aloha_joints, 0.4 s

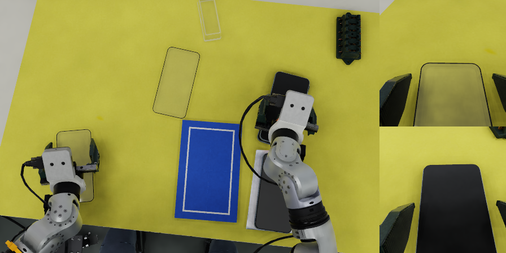R joints -35 -38 14 2 67 41 -45, 393 -207 37, 80 -16 -58, -19 -98 0, 79. L joints 2 60 -23 -29 -65 9 46, 281 222 26, 86 14 -49, 16 -99 0, 79. Camera 144 -25 976, 20 1 -98, 7 -100 0
[0.037, 1.041, -0.394, -0.506, -1.142, 0.152, 0.805, 0.99, -0.614, -0.659, 0.247, 0.030, 1.162, 0.721, -0.783, 0.99]

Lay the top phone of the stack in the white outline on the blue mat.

[0.037, 1.041, -0.394, -0.506, -1.142, 0.152, 0.805, 1.00, -0.665, -0.649, 0.253, 0.090, 1.154, 0.720, -0.769, 1.00]
